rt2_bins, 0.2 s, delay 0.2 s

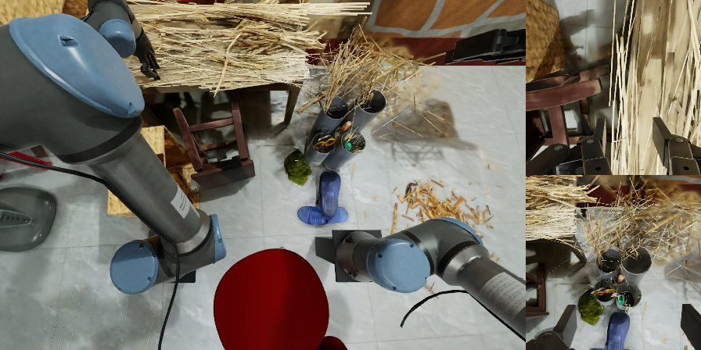R 375 -358 859, 51 2 -86, 2 -100 -2, 88. L 650 401 483, 0 0 -100, 99 15 0, 42. Camera 82 14 1183, 24 -1 -97, 0 -100 1

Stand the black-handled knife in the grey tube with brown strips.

0 128 128 128 128 128 128 0 128 129 121 128 128 128 134
